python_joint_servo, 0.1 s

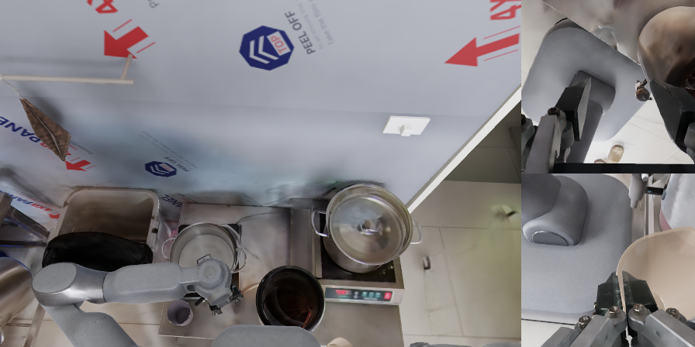R joints -19 15 -94 86 1 40 -2, 90 -286 140, -6 72 -69, 98 18 10, 6. L joints -11 -40 57 -135 -167 -23 -88, 228 109 398, -7 -7 -100, 53 -85 2, 52. Camera 57 13 1550, 50 1 -87, 4 -100 1
right.servo_j([-0.323, 0.256, -1.643, 1.499, 0.021, 0.692, -0.036])
right.gripper.move(0.006)
left.servo_j([-0.191, -0.690, 1.003, -2.357, -2.908, -0.399, -1.528])
left.gripper.move(0.052)

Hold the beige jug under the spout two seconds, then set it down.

right.servo_j([-0.429, 0.377, -1.641, 1.443, -0.023, 0.634, 0.067])
right.gripper.move(0.000)
left.gripper.move(0.053)
